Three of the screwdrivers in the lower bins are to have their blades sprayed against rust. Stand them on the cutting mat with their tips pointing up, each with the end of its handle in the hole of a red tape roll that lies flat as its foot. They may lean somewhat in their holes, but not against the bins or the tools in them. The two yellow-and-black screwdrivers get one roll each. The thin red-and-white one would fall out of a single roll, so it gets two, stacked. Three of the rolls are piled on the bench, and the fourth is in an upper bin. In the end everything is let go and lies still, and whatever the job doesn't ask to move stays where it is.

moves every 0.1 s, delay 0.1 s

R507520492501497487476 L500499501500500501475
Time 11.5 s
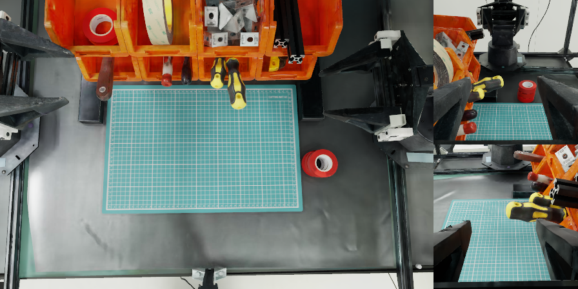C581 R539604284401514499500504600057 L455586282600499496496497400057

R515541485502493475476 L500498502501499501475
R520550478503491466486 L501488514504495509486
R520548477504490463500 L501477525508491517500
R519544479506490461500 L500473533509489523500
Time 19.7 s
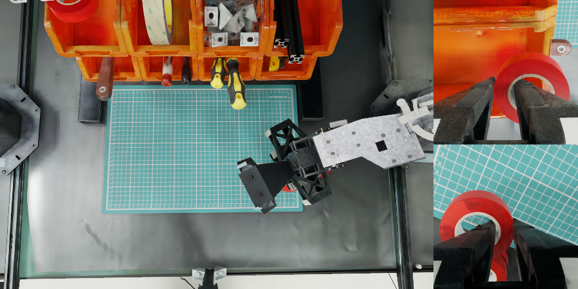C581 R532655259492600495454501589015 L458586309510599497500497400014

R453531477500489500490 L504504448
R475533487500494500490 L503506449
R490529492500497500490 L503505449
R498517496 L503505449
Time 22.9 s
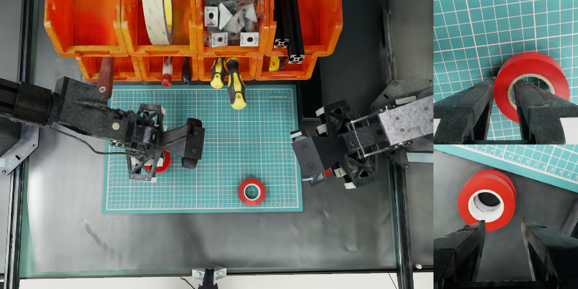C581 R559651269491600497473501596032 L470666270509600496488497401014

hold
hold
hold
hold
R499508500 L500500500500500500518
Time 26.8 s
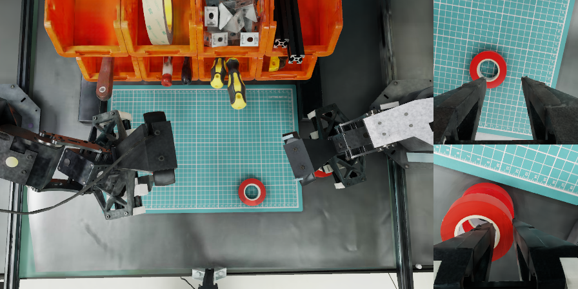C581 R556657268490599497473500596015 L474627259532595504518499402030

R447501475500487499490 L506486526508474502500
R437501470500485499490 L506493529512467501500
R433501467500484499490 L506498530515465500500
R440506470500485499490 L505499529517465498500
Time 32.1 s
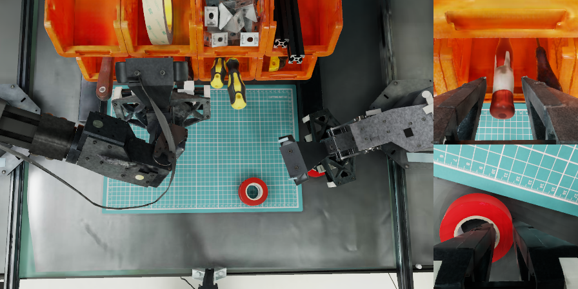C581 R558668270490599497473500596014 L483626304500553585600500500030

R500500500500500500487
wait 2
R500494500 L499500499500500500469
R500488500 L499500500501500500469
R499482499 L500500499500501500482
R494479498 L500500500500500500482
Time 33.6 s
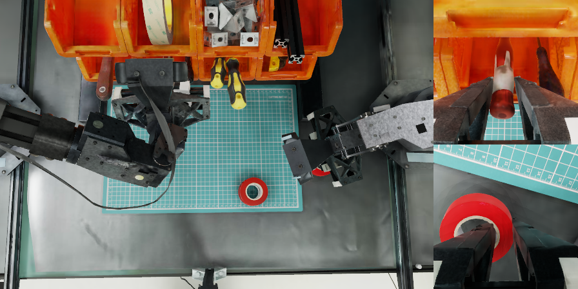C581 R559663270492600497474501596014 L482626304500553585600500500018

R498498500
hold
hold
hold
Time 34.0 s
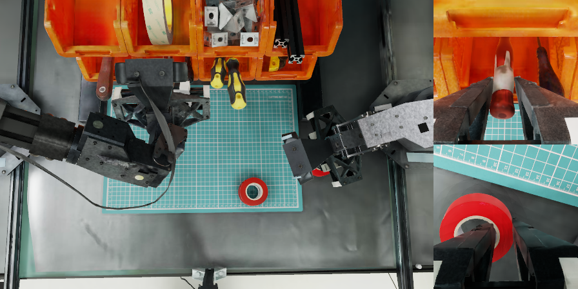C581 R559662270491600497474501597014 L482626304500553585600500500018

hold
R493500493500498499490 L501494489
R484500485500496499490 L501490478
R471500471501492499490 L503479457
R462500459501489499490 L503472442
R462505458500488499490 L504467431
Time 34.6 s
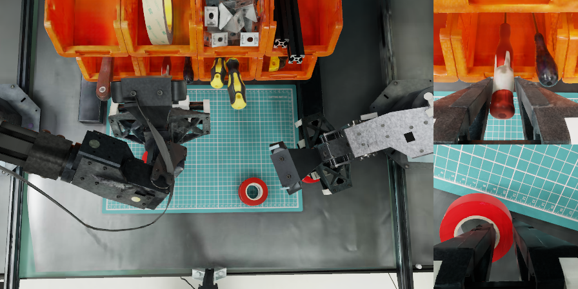C581 R549661262490599496467501594014 L483620292499552585600500501018

R466511463500490499490 L505466427500502500490
R480518478501494499490 L515466431507510499490
R492521489500497499490 L525468435513519497490
R499514495 L535472448518526495490
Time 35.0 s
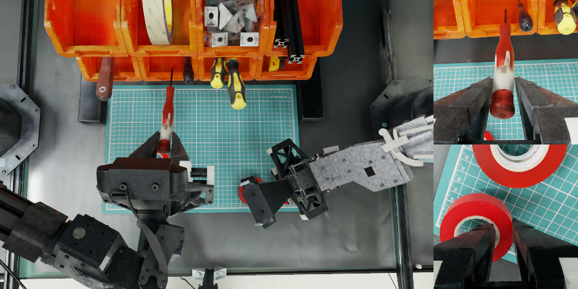C581 R540665254491600495460501592014 L486611269507548588600500492018

R500507497 L539475458521529494490
R501503498500499499519 L533480472518523495490
R502503498501499499519 L527483482513517496490
R502502499501500499515 L516488492507509497490
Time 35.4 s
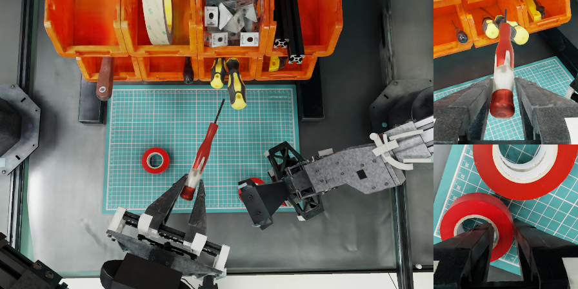C581 R540668254491600495460501591030 L497605251539525588591502459018

R502501498 L508491498503504498490
R502492498 L504493502
R501481498 L503493503
R498464498496504504500 L502494503
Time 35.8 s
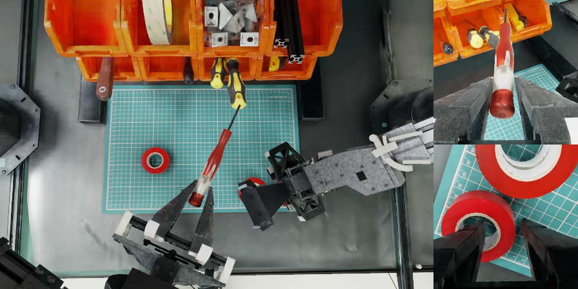C581 R540667254493600496459501591032 L499604250542523588590502456018

R494450497492508508500 L502494503
R490454496486516513505 L502494502
R486463497481523517505 L502495502
R486471499478526518500 L501497502
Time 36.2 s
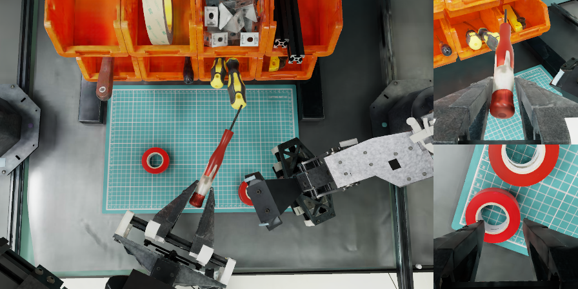C581 R538653251482597487469507595035 L499603250543522588590502456018

R487474500478527518500 L500498502
R487474500478527518500 L500498502
R487474501478526517500 L500498502
R486473502478526517500 L500498501
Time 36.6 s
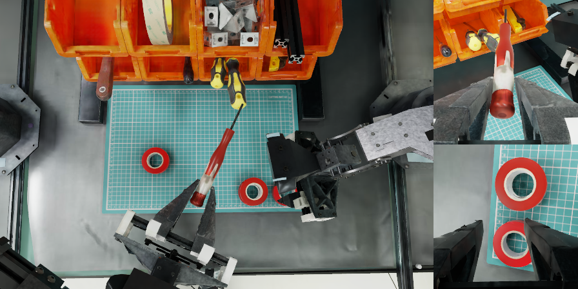C581 R532644248454585473496529596036 L499603250543522588590502456018

R485473504477527517500
R482465505470532520500
R478457506463537523500
R480460506464532521500
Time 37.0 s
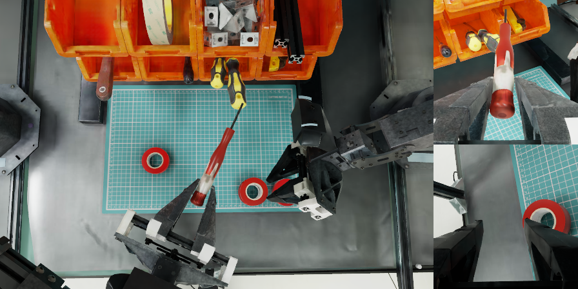C581 R524632249426561472521560577036 L499603250542522588590502456018

R484466505470523519500
R487470506476519517500
R487471507477519516500
R487474508476519515500
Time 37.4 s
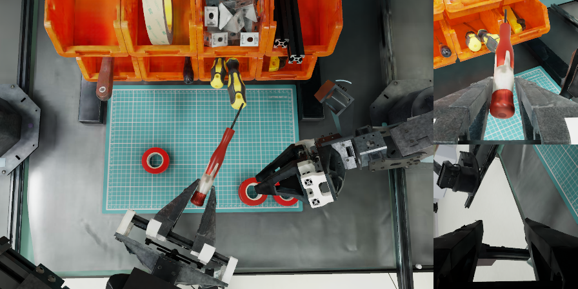C581 R516618250407532482523589540036 L499603250543523588590501456018

R486474509477520515500
R487476510479519515500
R487475508481518515500
R489481507486514511500
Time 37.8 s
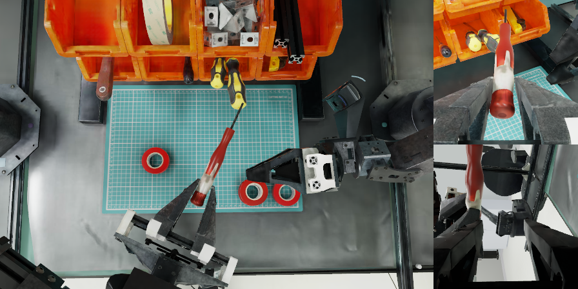C581 R511608254401511499511599508036 L499603250542523588590501456018

R492486505490511508500
R495492502496506505500
R498497499499502502500
R499499498
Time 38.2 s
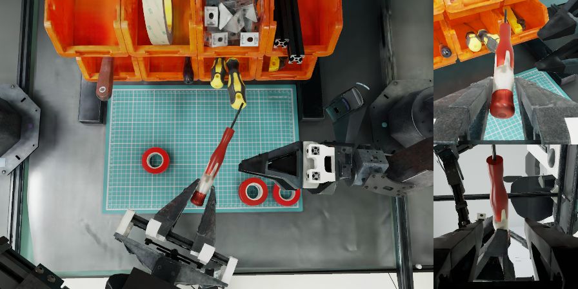C581 R508603257401503511502600495036 L499603250542523588590501456018

R499499498
hold
R499499498
R499499498
hold
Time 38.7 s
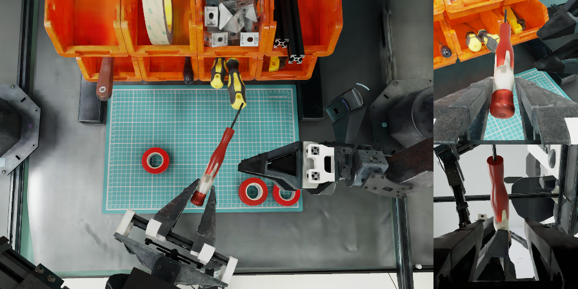C581 R508602256401503511502600495036 L499603250542523588590501456018

hold
hold
hold
R493499501501501500500
R486497501502501500500
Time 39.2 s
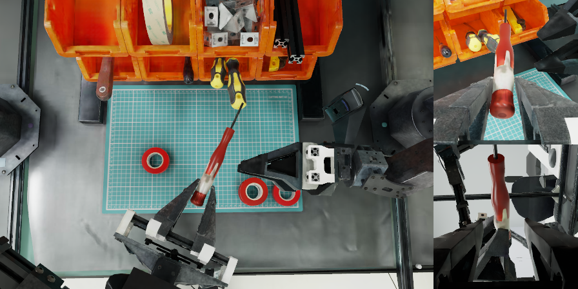C581 R507602256401502511502600496036 L499603250542523588590501456018

R477497504
R471498507502502499500
R473500508
R477499507
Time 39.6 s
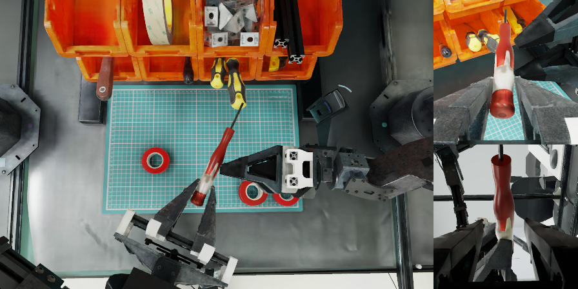C581 R499602256401503511502600498036 L499603250542523588590501456018

R487500505
R494499505
R498499504
R499498504
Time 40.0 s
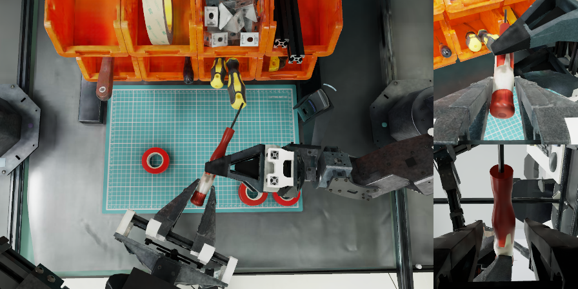C581 R496602256401503511503600499036 L499603250542523588590501456018

R499499504
R499499504
R500499504499501500464
R500499504499501500464
R500499502500500500479
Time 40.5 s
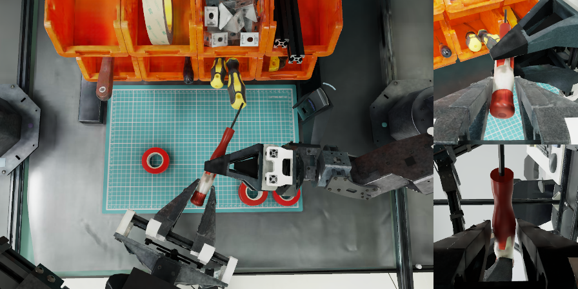C581 R495602257401503512503600498017 L499603250542523588590501456018

R500500502500500500485
R500500501499500500485
R500500501499500500485
L500499500500501500521
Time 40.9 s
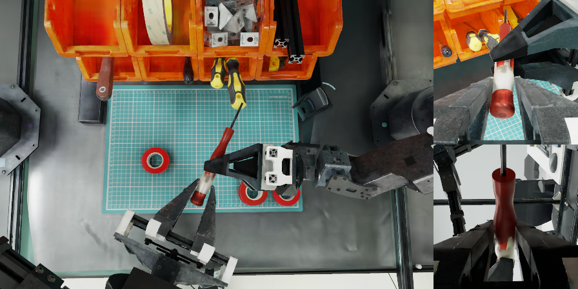C581 R495602257401503512503600498017 L499603250542523588590501456018

L500500501500500500521
L499500501500500500517
hold
R501499499
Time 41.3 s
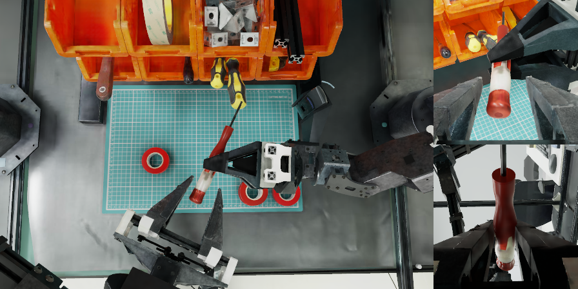C581 R495602257401503512503600497017 L499602250543523587590501456038

hold
R501499498
R501501499507500500490
R501504501512500500490
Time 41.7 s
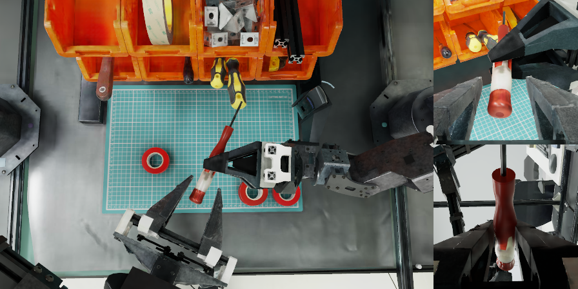C581 R495602258401503512503600499017 L499602251543523588590501456038

R502510503522500498490
R503518504531499495490
R509528500536499491490
R515535497537500489490
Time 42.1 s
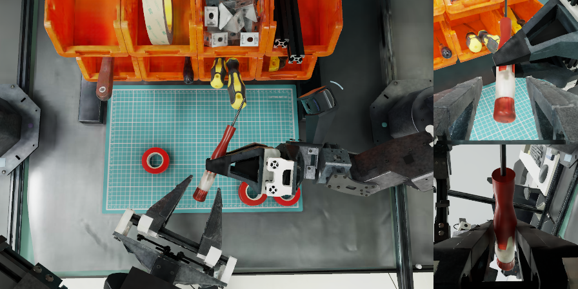C581 R496604258401502512505596527017 L499602251543523588590501456038

R521541491537499486490
R526543485537497484490
R527544484536496484490
R527544485536495484490
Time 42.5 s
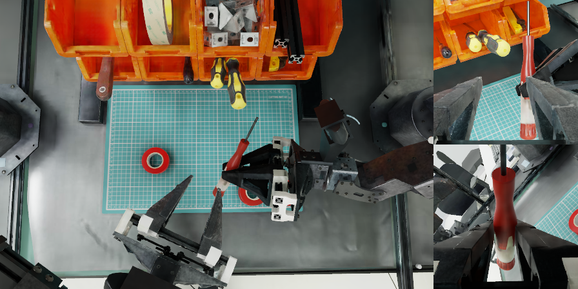C581 R503617255402512513518571568017 L499602251543523587590501456038

R526543487536495484490 L505505509499496501500
R527543487536494483490 L509509517498492502500
R526542488533493484490 L518517535495485503500
R525543489531492485490 L524527549493479505500
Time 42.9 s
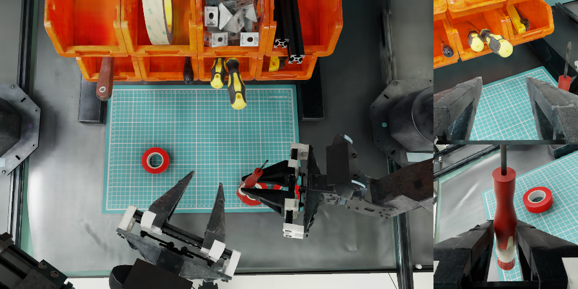C581 R512631251404525514521530593017 L501603254538525589592500460038

R517541494521495490490 L527531557491476504500
R511537498512498494490 L527532558490476503500
R506525501506500497490 L522526544491482501500
R504514501502500498490 L517521531493487500500
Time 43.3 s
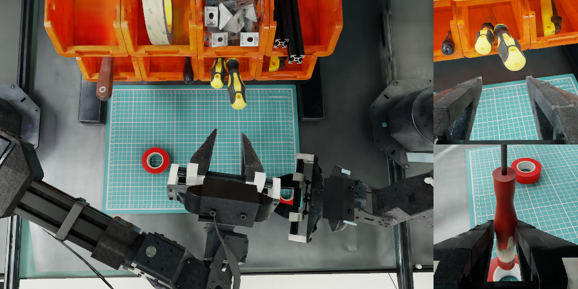C581 R518643249406532515517504598017 L511613276509537592599500490038

R503509500 L509513514496494500500
R503507500 L504508502
R504508501 L502504498
R504507501 L502504498
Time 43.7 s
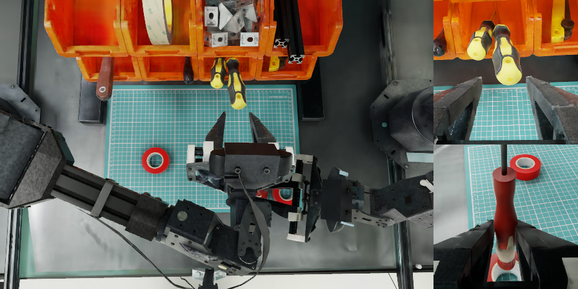C581 R518644249406532515517504598017 L513615280505541591600499495038

R503505500 L502505498
R502503500 L502505498
L501503499
hold
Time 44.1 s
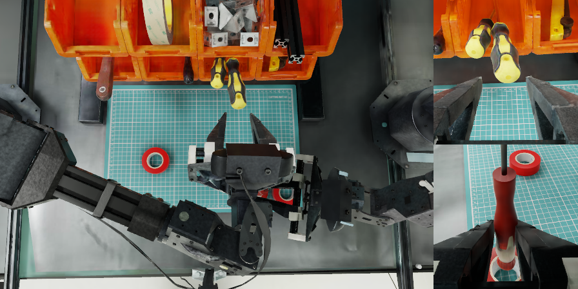C581 R518645249407533515517503599017 L513616280505541591600500495038

hold
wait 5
R499508500 L500506510
R499517500500500499490 L500512521
R499524500 L500515531501500500500
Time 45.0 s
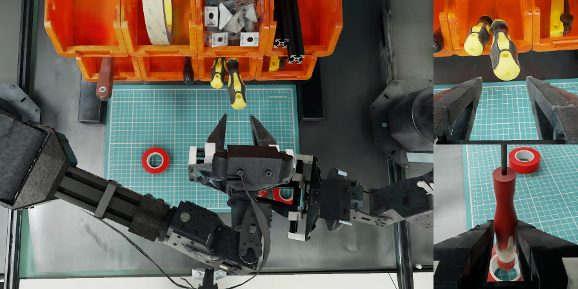C581 R519647249407533515517504598017 L513618280505540591600501494038

R499525500 L499511542
R499521500 L498506542
R499516502 L498504538
R499508501 L499498523
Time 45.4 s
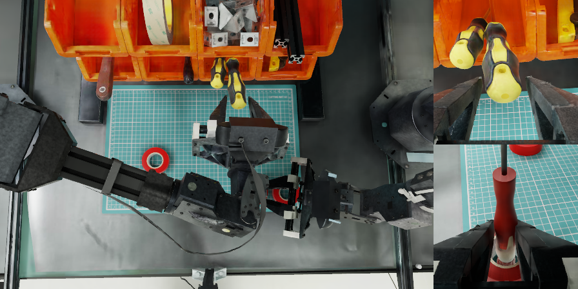C581 R519655249407534515517503599017 L514625291505540592600503494038

R499503501 L499495512
R499500501 L498492504
L498492503
R498499500 L498491502
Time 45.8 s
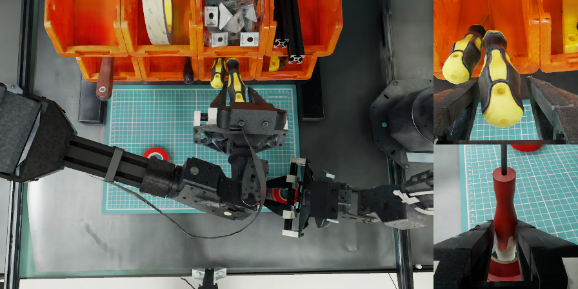C581 R519657249407534515517503599017 L514627295504540592600503494038

R499500502 L498490502
R499499500500500500529 L499492501
R499499500500500500529 L499497501
R499500500500500500522
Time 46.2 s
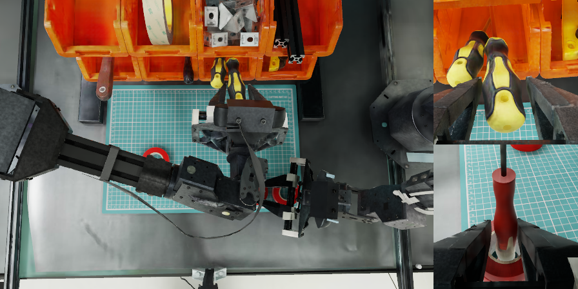C581 R519657249407534515517503599031 L514625296505540592600501494038

R499499500500500500505
hold
hold
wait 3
R511498499 L500499501500500500462
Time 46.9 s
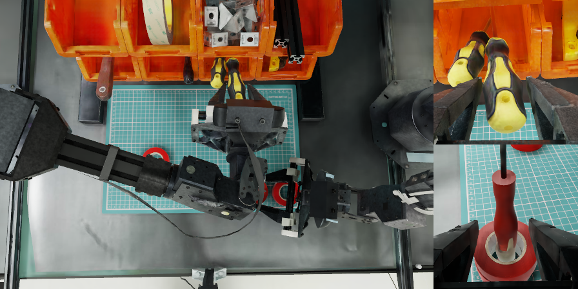C581 R519657249407534515517503599044 L514625296505540592600501494038

R522497497 L500499500500500500462
R535480499 L500499500500500500469
R543464501 L500499500500500500469
R539445508 L501496490500500500469
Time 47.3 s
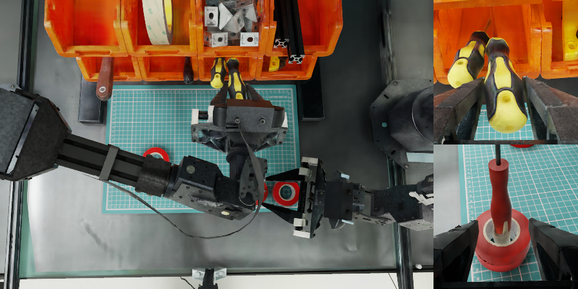C581 R526653249407534516517502598044 L514624296505540592600501494031

R533437515 L502492481
R524433518493502502500 L503487462500501500490
R518432518486504505500 L504486445500503501490
R503447513476507509500 L496488433502509502490
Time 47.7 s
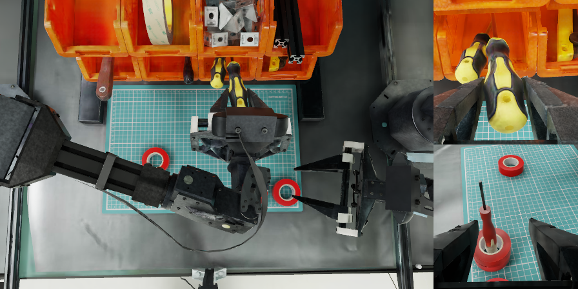C581 R535629253406532515518507598044 L514619289505540592600499495031

R490461507469510512500 L488487430503514501490
R479475503467510513500 L478485433505521500490
R474481500467508514500 L471478438506524499490
R472485498468506514500 L472471450510526497490
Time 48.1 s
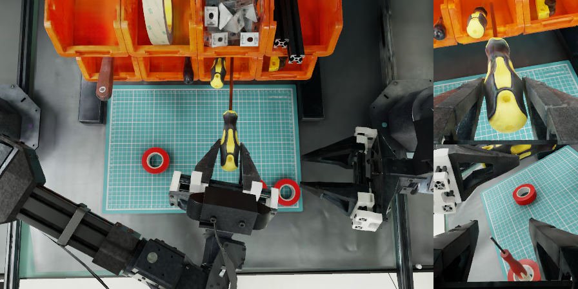C581 R532615256404524516526547584044 L508614265522536591597501476031

R471486497469504513500 L476467459514527495490
R471487497469502513500 L485472475513521494490
R471488497469501512500 L492479486511515495490
R471488497469500511500 L497490495507507498490
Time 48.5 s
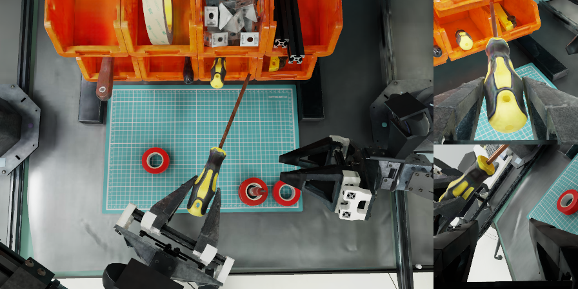C581 R522608257402513516520583553044 L500603250550522584586500449031

R471488497469499511500 L500498499504502499490
R473488497471499510500 L501502499
R474488497472498509500 L501503499
R479491495479497506500 L501504500
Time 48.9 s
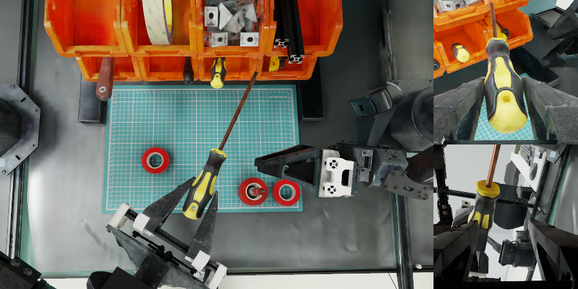C581 R512602257401505513506600508044 L499600249554518582584500445031

R484494496486497505500 L500504499
R490497496494498503500 L501504500
R495499496 L501504499
R497499496 L501503499
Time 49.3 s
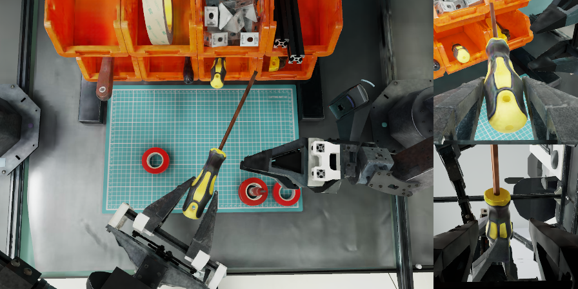C581 R509600257401502511501600495044 L499600250554518583584500445031

R498500497 L500504499
R498500497 L501504499
R498500497 L501503499
R498500497
R499501499
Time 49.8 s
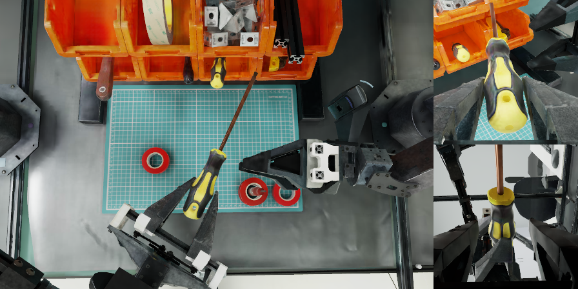C581 R508600257401502511501600496044 L499601249553517583584501446031

hold
hold
hold
R493499500
R486498501
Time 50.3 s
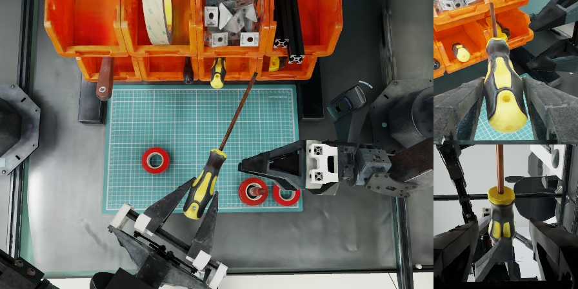C581 R507600256401501511501600496044 L499601249553517583584501446031

R476499504
R471499505499501500500
R473499505
R478499503
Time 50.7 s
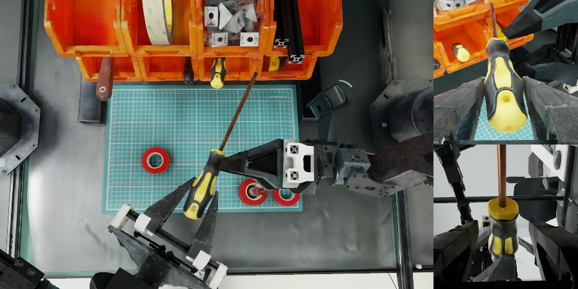C581 R499600257401501511501600496044 L499601249553517583584501446031

R487499502
R494499501
R498499501
R500499501
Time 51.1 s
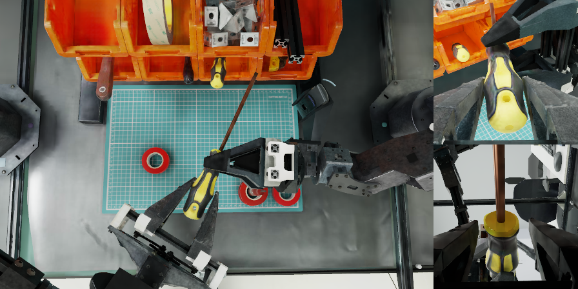C581 R495600257401502511501600496044 L499601249553517583584501446031

R500499502499501500460
R500499502499501500460
R500498502499500500471
R500500501499500499481
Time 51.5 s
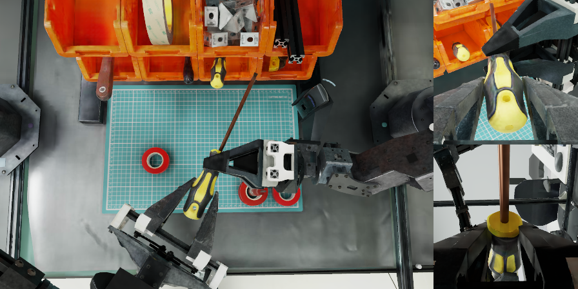C581 R495600257401501511501600496020 L499602249553517583584501446031

R500500501500500499481
R501500501500500500481
L500499500500501500519
L500499501500500500519
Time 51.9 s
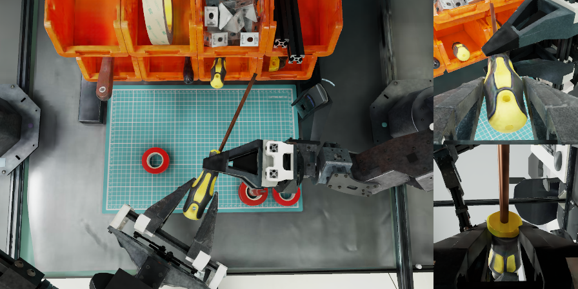C581 R495600257401502511501600495020 L499601249553517583584501446032

L500499500500500500516
hold
hold
hold
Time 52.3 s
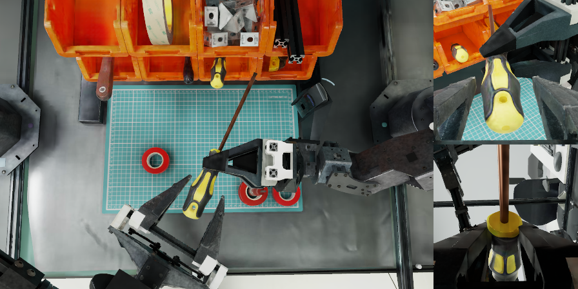C581 R495600258401502511502600496020 L499601249554517583584501445049

hold
R501503500506500500490
R502506500511500499490
R508510500522500499490
R513516500529499498490
R534507501533496498490
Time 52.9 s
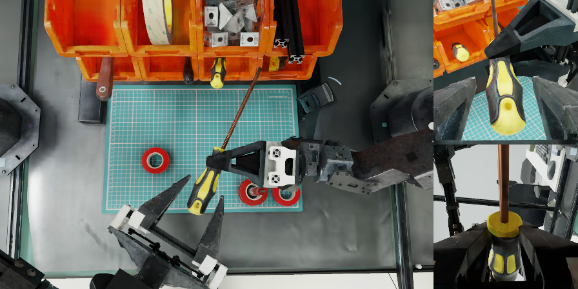C581 R497603259401501512503599514020 L499601249554517583584501445049

R553498500533493499490
R566492498533489501490 L500503509498498502490
R570497495533487501490 L501507518496497503490
R561513491535486499490 L503514537493492505493
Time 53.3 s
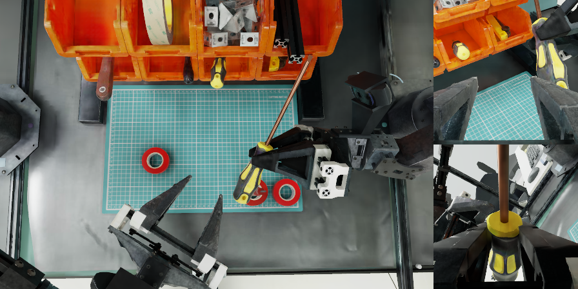C581 R515603260400499504501584554020 L499602250553519583584501446043

R552525487535485497490 L503519552491488506500
R538539483536486494490 L504523564488485506500
R529546481536486492490 L503525568486483506500
R519554479536486490490 L502525565486483504500
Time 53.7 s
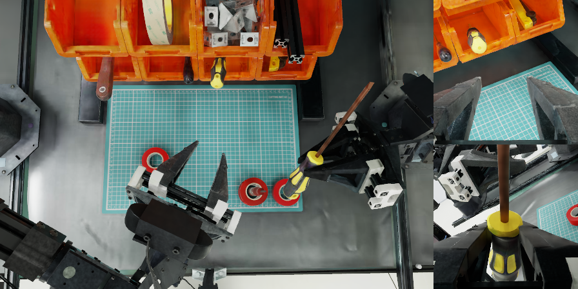C581 R533611256401504487491552585020 L501609267539532586591503458039

R512558479535487489490 L501524560486484503500
R506563478533488488490 L501518545489488501500
R503564479530489488490 L501513532492491500500
R501553486519493491490 L500507516496495499500
